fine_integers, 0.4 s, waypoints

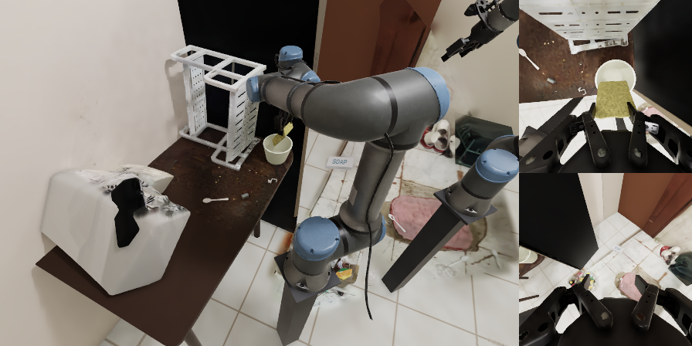R 372 -416 426, 47 0 -88, 1 -100 0, 88. L 487 210 194, 0 0 -100, 56 -83 0, 62. Camera -300 661 905, 62 -27 -73, -39 -92 1
37186,-41572,42583,-30459,-194,-7672,8760,48739,21040,19370,30018,9221,-57,6249

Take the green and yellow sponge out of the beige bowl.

37187,-41573,42586,-30459,-194,-7673,8760,45666,32130,15226,28748,15734,2815,2290
